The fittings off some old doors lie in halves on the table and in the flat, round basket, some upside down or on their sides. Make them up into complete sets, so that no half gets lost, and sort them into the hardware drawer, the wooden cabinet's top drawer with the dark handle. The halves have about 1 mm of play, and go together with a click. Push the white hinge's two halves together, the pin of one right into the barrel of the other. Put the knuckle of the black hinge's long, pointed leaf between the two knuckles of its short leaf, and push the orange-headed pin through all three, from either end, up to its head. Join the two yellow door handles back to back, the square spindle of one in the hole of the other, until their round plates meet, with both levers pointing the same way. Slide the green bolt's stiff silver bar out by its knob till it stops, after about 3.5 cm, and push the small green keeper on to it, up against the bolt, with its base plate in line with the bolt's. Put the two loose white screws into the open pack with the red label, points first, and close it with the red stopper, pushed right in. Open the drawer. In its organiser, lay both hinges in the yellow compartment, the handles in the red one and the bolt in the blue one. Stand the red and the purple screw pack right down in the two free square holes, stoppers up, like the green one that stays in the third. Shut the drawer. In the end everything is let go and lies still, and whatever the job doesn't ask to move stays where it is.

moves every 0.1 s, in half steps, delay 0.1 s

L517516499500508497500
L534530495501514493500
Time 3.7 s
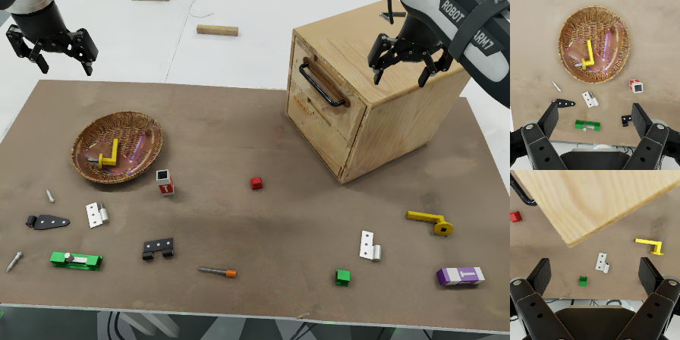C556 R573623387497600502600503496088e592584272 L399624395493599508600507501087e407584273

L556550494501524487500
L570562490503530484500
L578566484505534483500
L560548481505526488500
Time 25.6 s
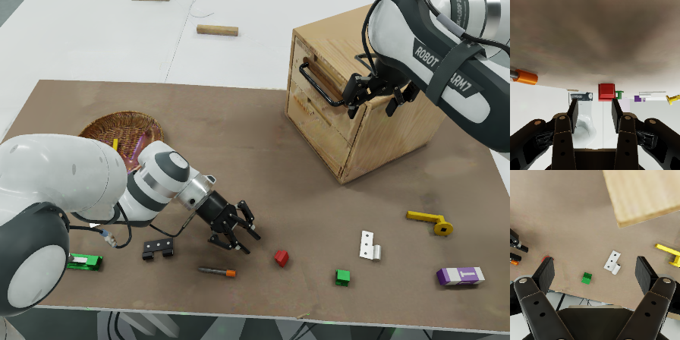C556 R559636376490599502598509519082e589581258 L497707333572549451555502583044e420590285

R459540450509478508494 L404476490500490524500
R468532458507482507500 L422480495501490520500
R466534457507482507494 L419480495501490520506
R465534455509482508494 L413482495501490523506
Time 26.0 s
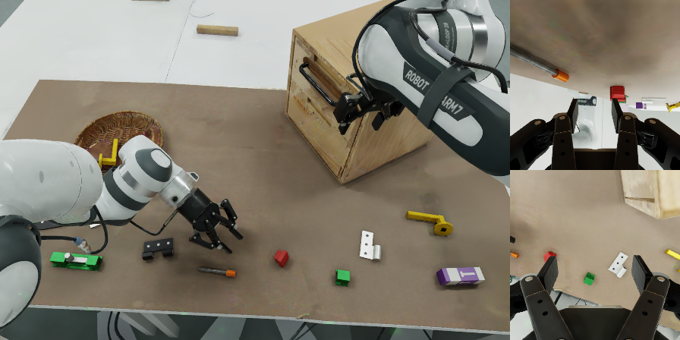C556 R553641370487599502595512528076e588581252 L485704332569555453553506584044e416586278

R457540452509480508495 L403482497503488524506
R468532458507484507500 L422484500501488520500
R466532457509482505495 L421484502504488520500
R465534455510480506494 L416486501504488522500
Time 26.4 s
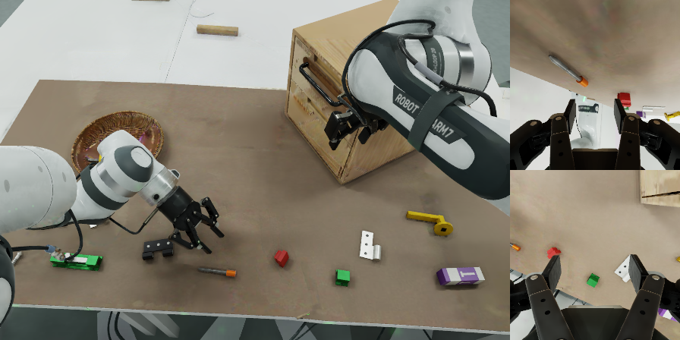C556 R548647365484599503592514537071e587581247 L473703332565562455551509586049e412584271

R459540453509478508495 L405486504504488525500
R468532461507484507500 L424488505504488520500
R468532461510484506495 L421488508504488520500
R465534458512482508495 L417488506506486521500
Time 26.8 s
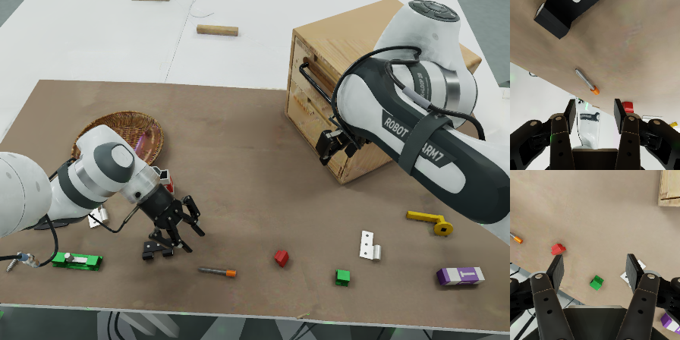C556 R542652360481598503588516546065e587581242 L461701332560568458548512587049e409583265

R459540453512480508495 L404490509506486524500
R469532459510484506500 L425490509505486518500
R469532459510484506495 L423490509507486519506
R466532460510482506495 L418492511506486521506
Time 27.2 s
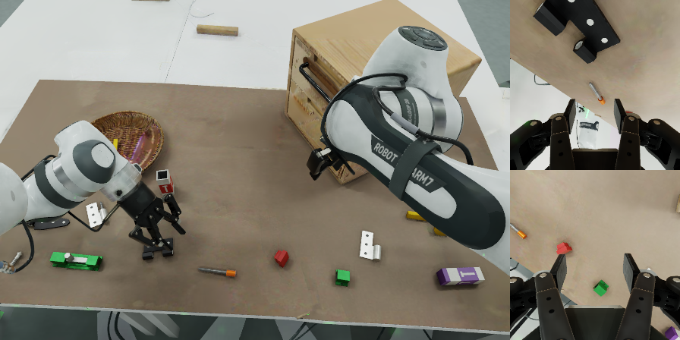C556 R536657355477597504583517554060e587581238 L449700333555574461544514589049e407582260

R460538454512480508495 L406492513507486525506
R468530464510484506500 L424492513507486519500
R468532461510484506495 L423492515507486519500
R468534461510482506495 L417494515508486521500
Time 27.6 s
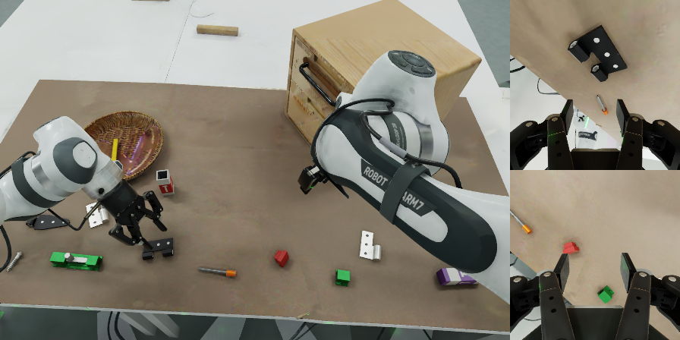C556 R531663349474597505577517562055e587582234 L437699333550579464540516590055e406582256

R461538457512480508495 L406496518509486524500
R470530465510484506500 L423496517508486518500
R468532464510484506495 L422496519510486519500
R467534462512482508495 L418498521511484521500
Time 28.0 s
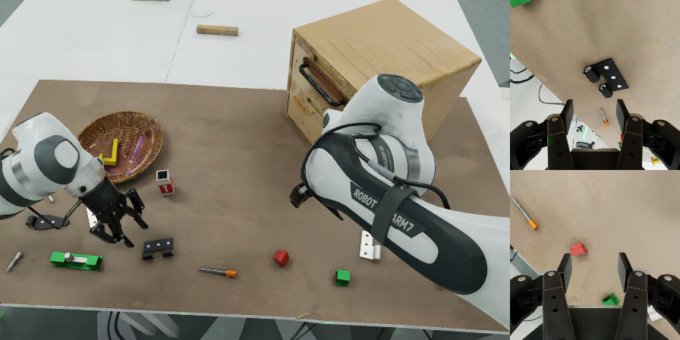C556 R525668344471596505570518569050e588582232 L425699335544584468535517592055e405582252

R462538458513480509495 L406498521511484523500
R471530466512484508500 L425498519508486518500
R471532464513484506494 L422496519508486518505
R468532464513484506494 L416498522510484519505
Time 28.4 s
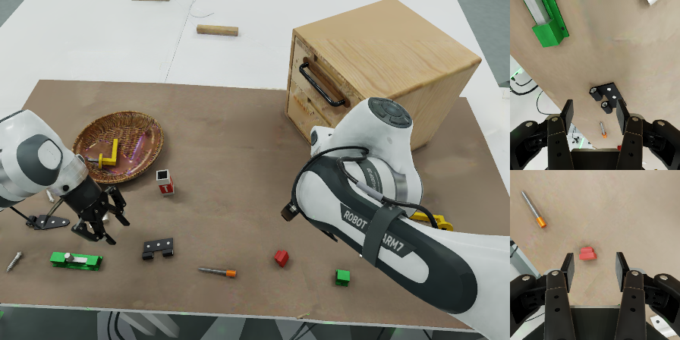C556 R519673339468594505563517576045e588582230 L414699336538588472531517594055e405582250

R462538458513482506495 L404498527511484523505
R471530466512486505500 L424496526511486518500
R471532469512484505495 L422496527511486518500
R470534468513482506494 L417496528511484521500
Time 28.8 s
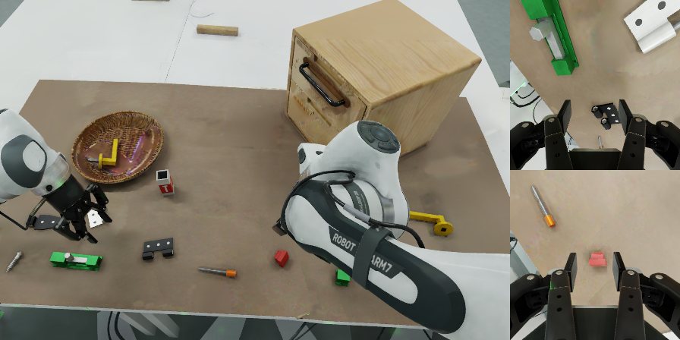C556 R513679334465594506556515581039e589582229 L402699338532592476526516595060e404582249

R462540464513480509495 L403498531513484522500
R470534471512486508500 L422496527511486518500
R469536472512486505500 L420496530509486516500
R466540472513484506500 L414498534510486519500
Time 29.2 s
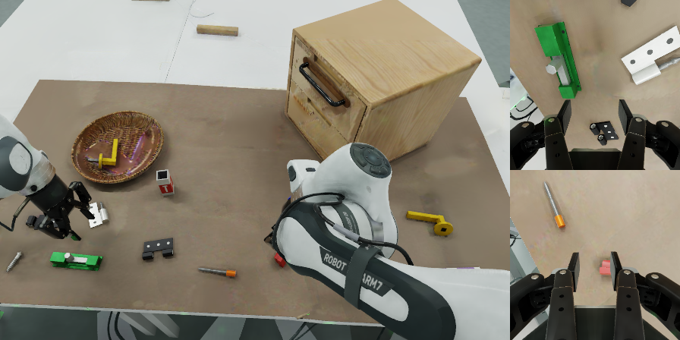C556 R508684329462592507549513586034e590582229 L391700340525595481520514597060e404582249

R458546469513480506500 L402500539511484521500
R467540476510484506500 L420500533509486516500
R466542478510484506500 L417504536509486516500
R463544478510484506500 L412510539510484519500
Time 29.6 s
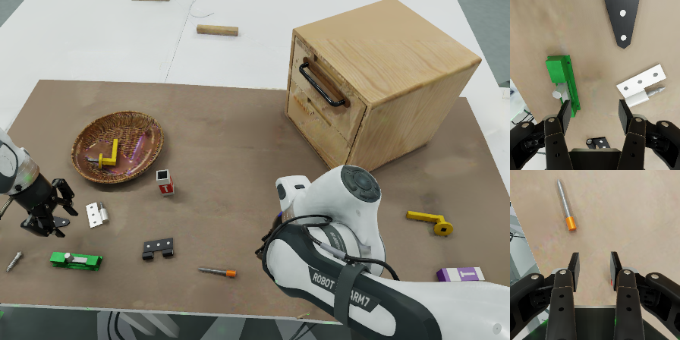C556 R503689324459591508540510591034e589582231 L380699342519597487516510598060e404582249

R456550474513482506500 L398512543510484522500
R465542479512486505500 L416512538508486518500
R465544482512484505500 L417516539507486517500
R469544486512484505500 L420518542509486516500
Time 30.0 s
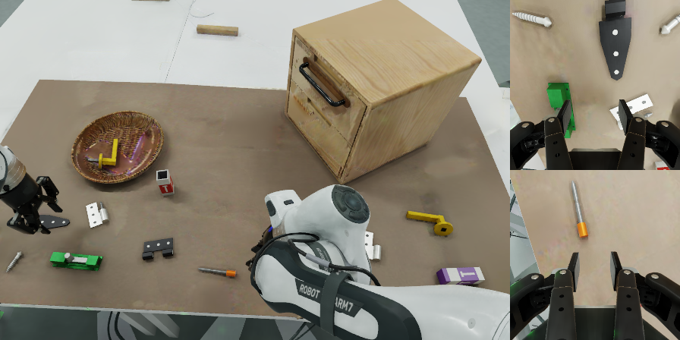C556 R497695320456589509532507594034e588582235 L368701345512599492511507599060e403582251

R470544489510486504500 L420520542509486516500
R471542490510488504500 L426518538508486515500
R475536492509490502500 L435516534507488514500
R483522498506492502500 L452510530505490510500
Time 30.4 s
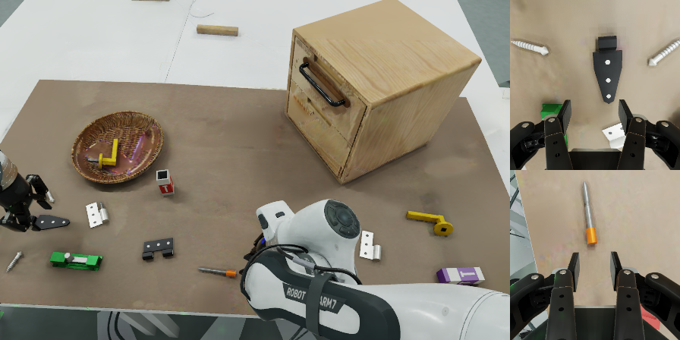C556 R493701317453588509526504597034e586581239 L360703348506600496507504600060e402582255

R485518502506494502500 L459512528503490508500
R485512505507496504500 L461512526503490508500
R482512505507496504500 L461512526505490510500
R480514504506496502500 L462514525505490510500
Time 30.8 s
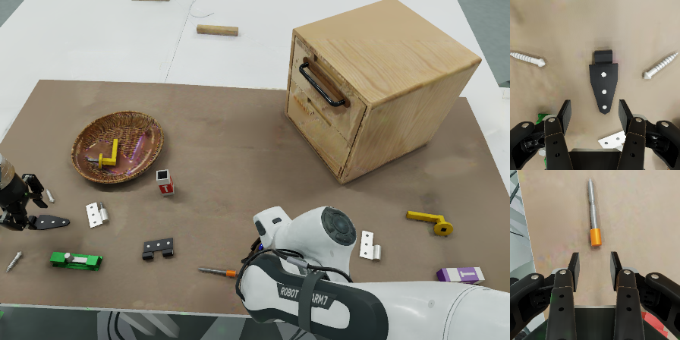C556 R492704317453588509523502597034e584581242 L356704350504600497505503600060e401582257

R480514504506496502500 L463512523505490510500
R481514507504496504500 L463512523503490508500
R481512507504496504500 L466512523503492508500
R485508508504498504500 L470510522505492507500
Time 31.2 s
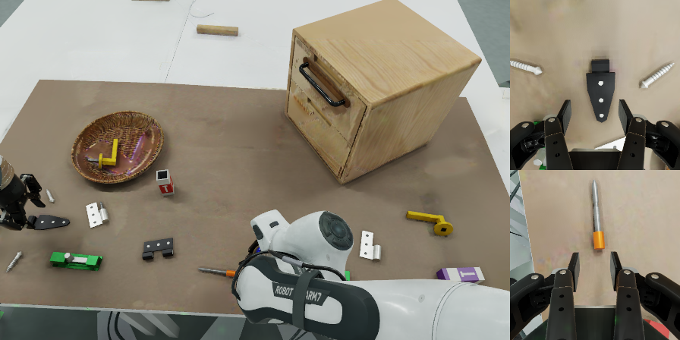C556 R491706316452587509521501598034e583581244 L354706351502600498504502600060e401582259

R488504508 L474506520503492505500
R489502509 L477504517503492505500
R491500508 L480502517503492505500
R492498509 L480502517503492505500
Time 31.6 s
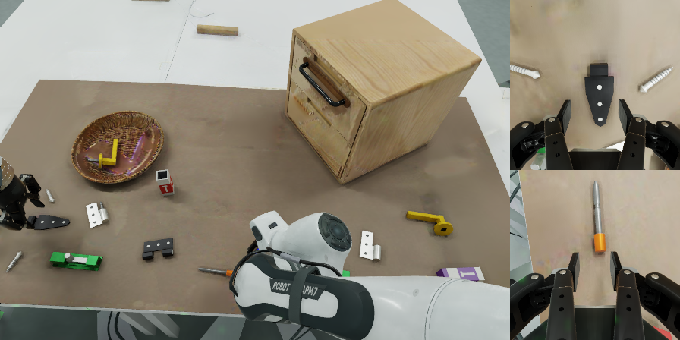C556 R490706316451587509520501598034e582581245 L353706351502600498504502600060e400582260

R493500507 L480502517502492504500
R496500504 L482502514502494504500
L486502509
L492502506
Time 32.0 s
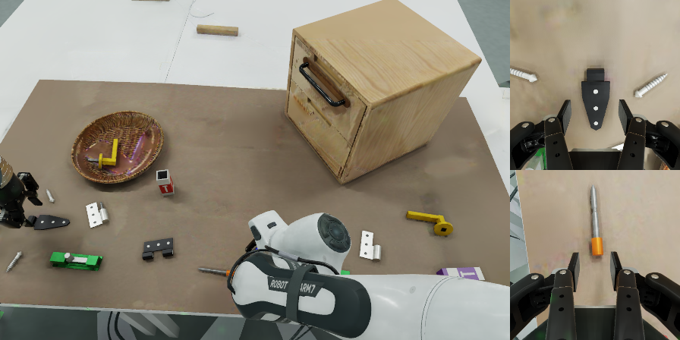C556 R489706317451586510521500598034e582581246 L351707353500600499501501600060e400582261

hold
hold
hold
hold
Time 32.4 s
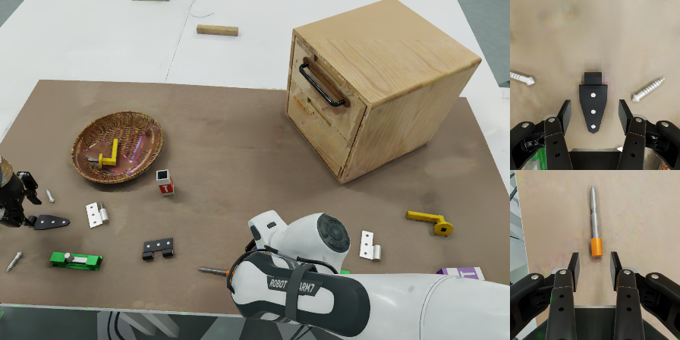C556 R489706317451586511521500598034e581581247 L350707353499600499500501600060e400582262

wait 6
R497506503501496499500 L505506497
R495514503501492499500 L505516497
R486528507500490497500 L508534497499502499500
R479542511499488499500 L510550495
R477546511499492499500 L511556496
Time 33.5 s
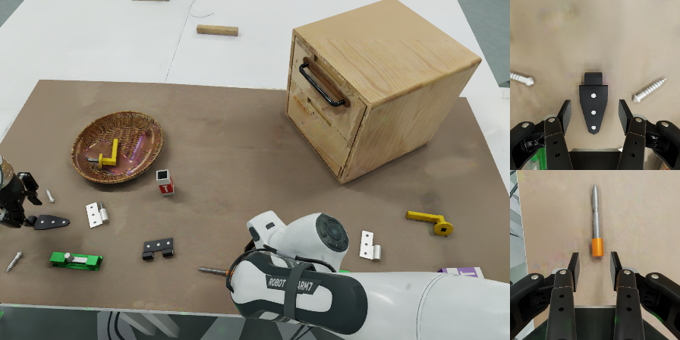C556 R488708317451587509516499599034e580582249 L351709353499600499500501600060e399583263

R475546513 L510556498
R478536510 L510546501
R481528507 L510536504
R485516505500500500492 L510524504
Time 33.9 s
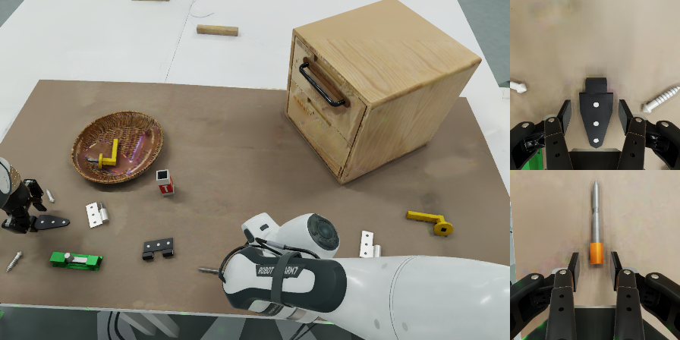C556 R486714318451587508515499599034e577583255 L350715352498600498500502600060e399583266

R489510504500500500492 L513514503
R492504503500500500488 L513510503501502496491
R495502503 L513508503501502496491
R496502502 L513508503501502496492
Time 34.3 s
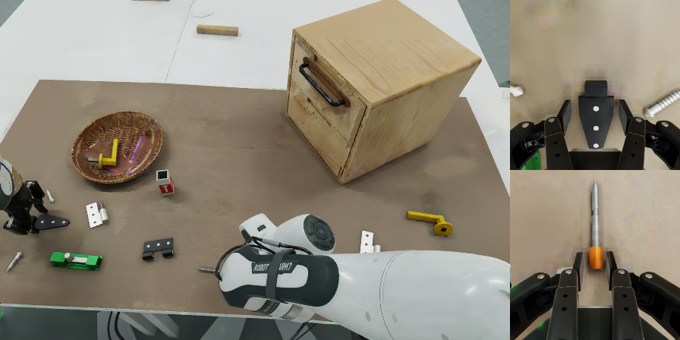C556 R485715318451587508515500599022e575583257 L350716352498600498500502600052e398583268

R496502502 L513508503
R496502502 L513506503
L510506504
L506504502
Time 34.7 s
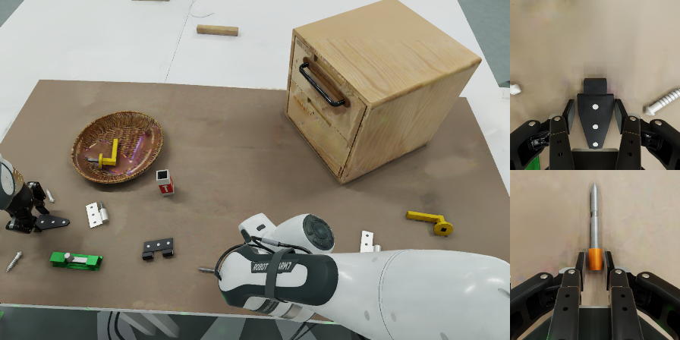C556 R485715319451587508515500599022e575583257 L352717353500600498501502600052e398584268

hold
hold
hold
hold
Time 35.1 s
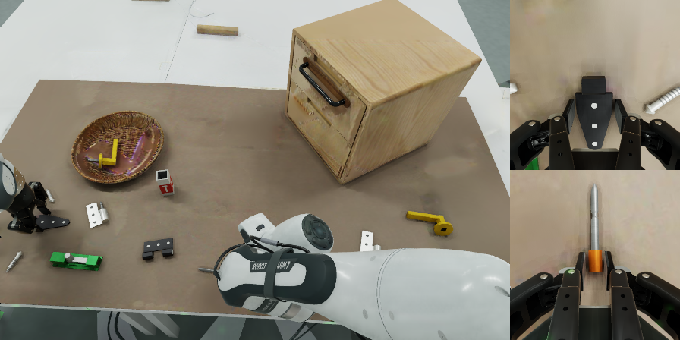C556 R485715318451587508515500599022e575584257 L352717353500600498501502600052e398584268

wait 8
R503500500500500500481 L500498500501500501481
R503500500500500500481 L500498500501500501481
R503500500500500500482 L501498499500500500481
R503500500500500500490 L501500496500500500490
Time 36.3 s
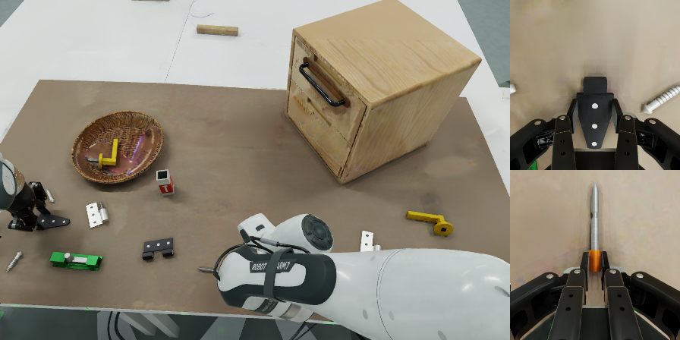C556 R485715318451587508515500599014e575584257 L352717353500600499501501600043e398584268

R503500500500500500490 L501500496500500500490
R503500500500500500490 L501500496500500500490
L501500496
L501500496
L501500496
L501500496
R503486500 L501488496
R503474500 L500474497
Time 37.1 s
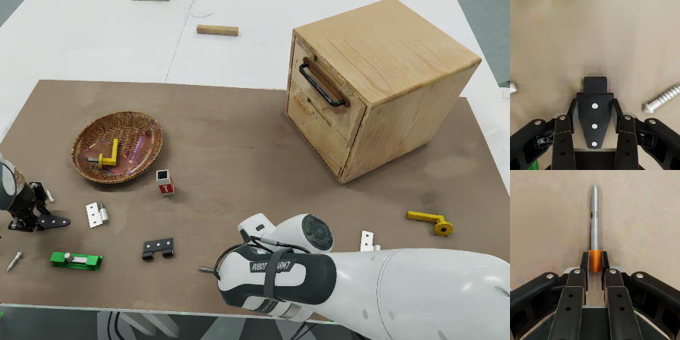C556 R485715319451587508515499599014e575583257 L352717353500600499501501600043e398583267

R501446499 L499446499
R501420496 L497418500
R504416490 L497412497
R508422485 L494416498
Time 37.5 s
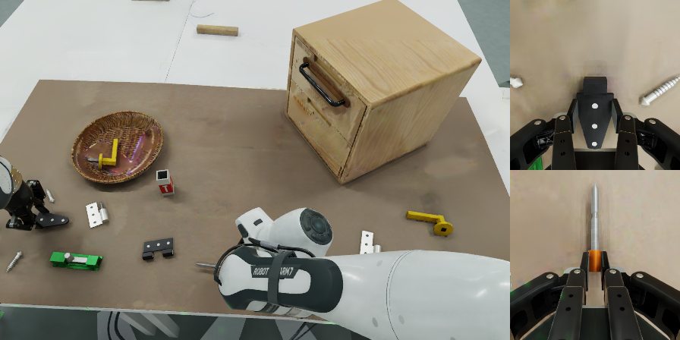C556 R483708321451587509514498599014e577583253 L353711353501600500502500600043e399583264

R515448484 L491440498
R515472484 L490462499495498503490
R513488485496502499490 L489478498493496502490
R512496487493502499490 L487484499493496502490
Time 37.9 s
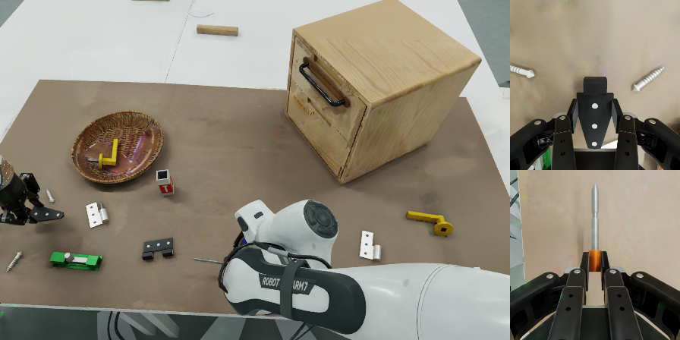C556 R484702320450586510514497599014e581582248 L354705353501600501503499600043e401582258

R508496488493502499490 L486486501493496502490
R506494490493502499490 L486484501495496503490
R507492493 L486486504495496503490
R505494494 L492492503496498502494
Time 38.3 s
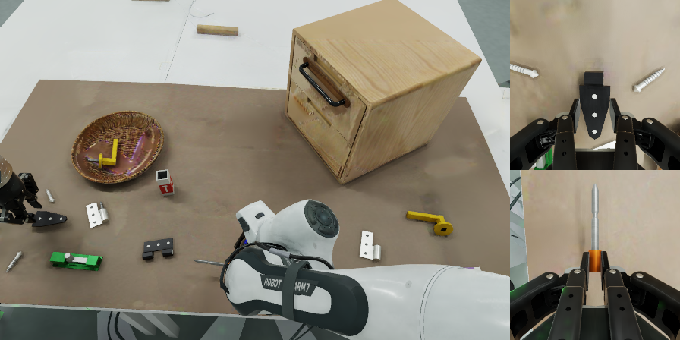C556 R484702319451587508515499599014e581581247 L352704352500600500501500600032e401582258

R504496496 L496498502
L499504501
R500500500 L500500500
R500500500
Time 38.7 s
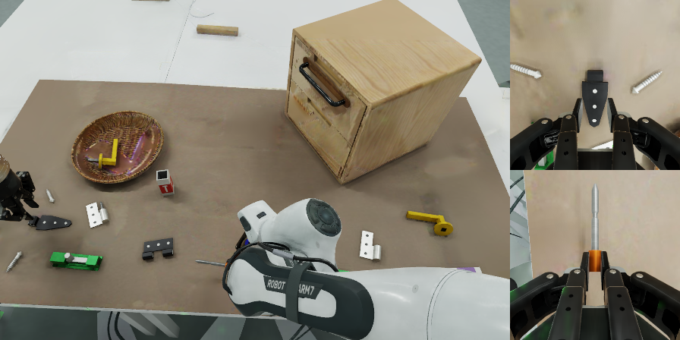C556 R485701318451587507515500599014e582581246 L352703352500600499501501600033e401582258

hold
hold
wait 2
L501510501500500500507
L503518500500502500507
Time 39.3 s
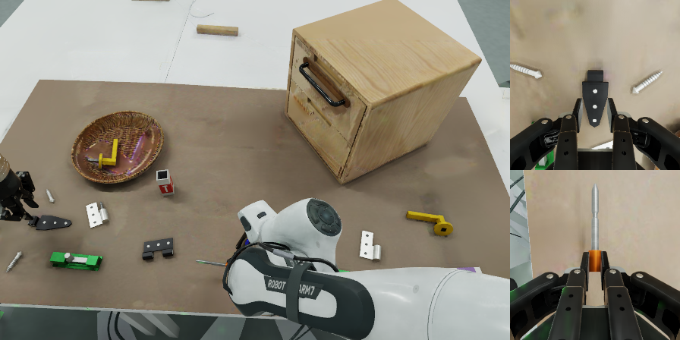C556 R485701319451587507515500599014e582581246 L352703352500600498501502600033e400582259

L504534501500502500520
L506548502501504501515
L506560505503504500522
L506568505504506501510
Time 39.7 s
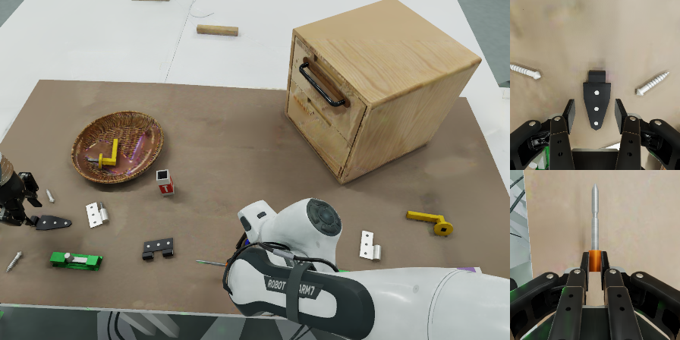C556 R485701319451587507515500599014e582581246 L352707352500600496501504600054e400582262

L506564505504504501508
L506556505506504500500
L505542507507504501500
L505532507508504499500
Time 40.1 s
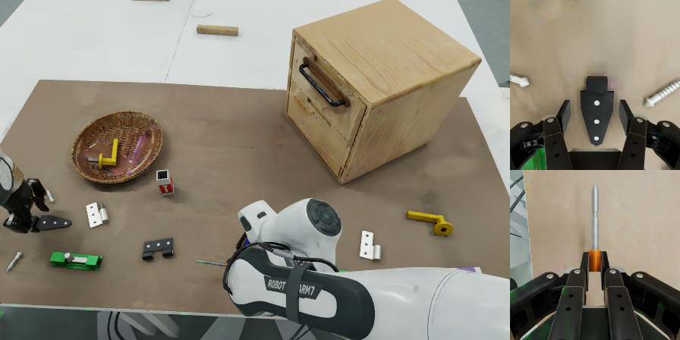C556 R485701319451587507515500599014e582581246 L352715352499600495502505600061e399583267

L507520507508504499494
L507512507507504498494
L507508507508504497490
L507506507508504497495
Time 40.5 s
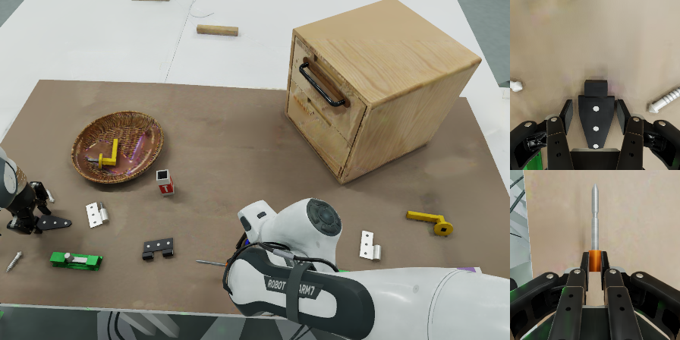C556 R485701319451587507515500599014e582581246 L352717352499600495502505600056e398584269

L507506507508502497500
L507506507508502497500
L506506502507502498500
L504504501
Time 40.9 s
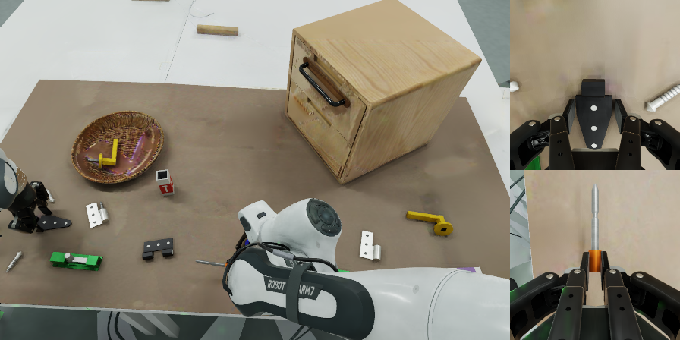C556 R485701318451587507515500599014e582581246 L353717353499600497503503600051e398584269

L504502498
L504502496
L504502496
L504502496
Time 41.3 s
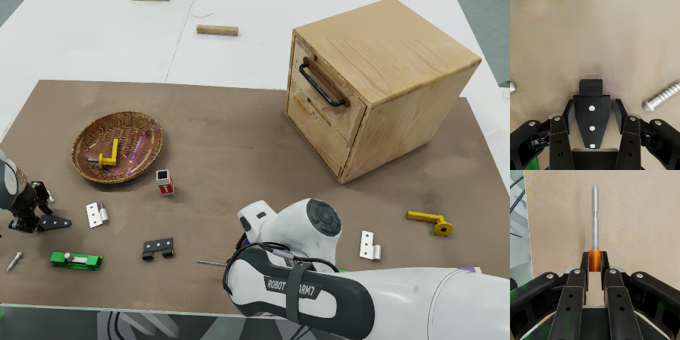C556 R485701318451587507515500599014e582581246 L353718353499600498503502600051e398584269

L504502496
L504502496
L504502496
L504502496
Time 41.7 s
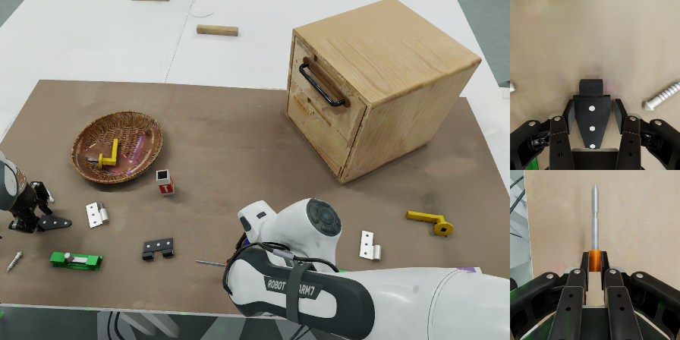C556 R485701318451587507515500599014e582581246 L353718353499600499503501600051e398584268

L504502496
L504502496
L504502496
L504502496
L503502497
L503502497499500499481
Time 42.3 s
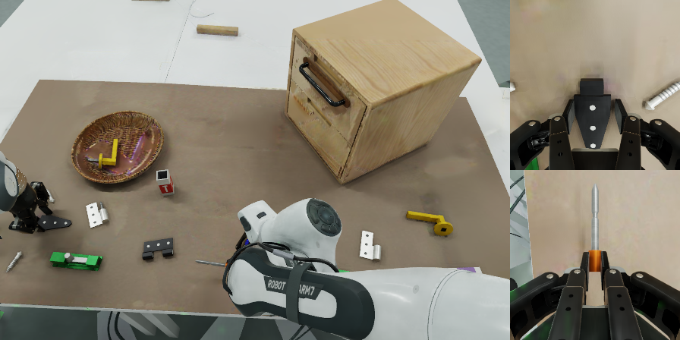C556 R485701318451587507515500599014e582581246 L353718353499600499503501600051e398583268

L503502497499500499481
L503502497499500499481
L500504494497500500490
L500504494497500500490
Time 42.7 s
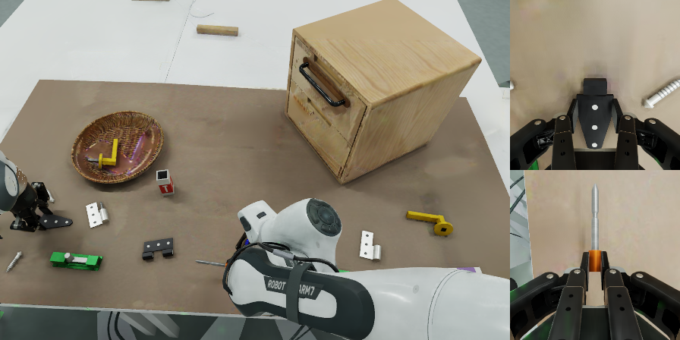C556 R485701318451587507515500599014e582581246 L353717353500600500504501600043e399583268

L500504494497500500490
L500504494
L500504494
L500504494
L500504494
L500490494
L500478494
L500448494
L497420497
L492410503
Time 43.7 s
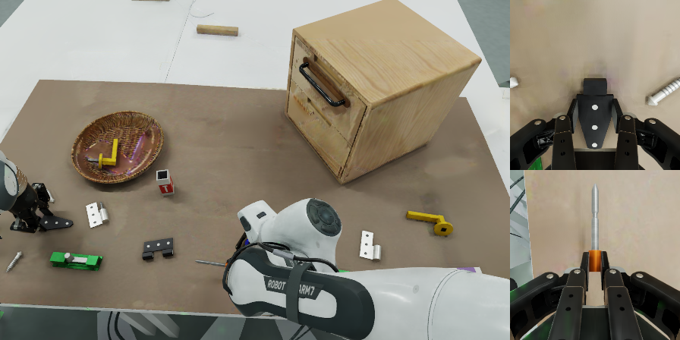C556 R485701318451587507515500599014e582581246 L355716352501600497504503600043e399583265

L486406509
L484426509503500505490
L481446510502498507490
L478462510500498506490
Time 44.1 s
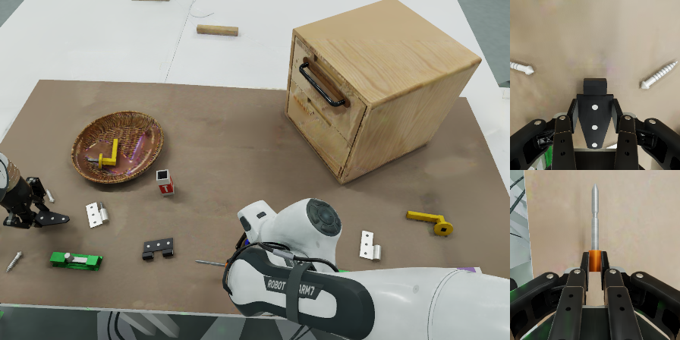C556 R485701318451587507515500599014e582581246 L356708351502600499504501600043e400582260

L478470510499498507490
L478472510499498507490
L477472511499498507490
L481474510500496506490
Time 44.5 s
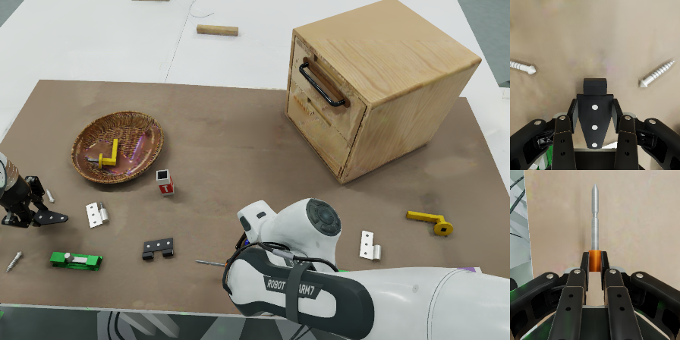C556 R485701318451587507515500599014e582581246 L355707352501600498505502600043e401582259

L483480507
L490488502
L494496498
hold
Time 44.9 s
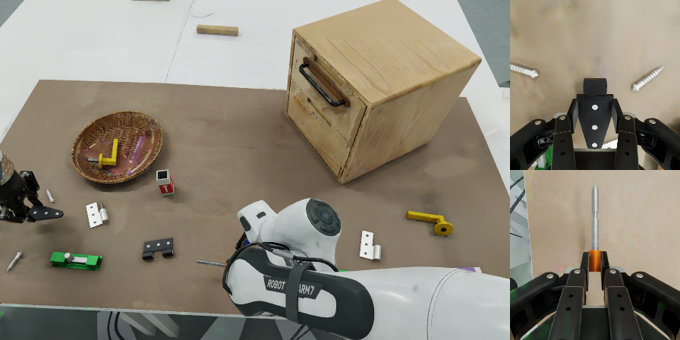C556 R485701318451587507515500599014e582581246 L353704353500600499503502600043e401582259

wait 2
L503502500
L503502500
L503502500
L503502500
L503502500
L503502500
L503502500
R495506512500496500490 L512486495497510500490
R489512525500490500490 L522470493496516499490
R483522544499482501490 L546456484493528496490
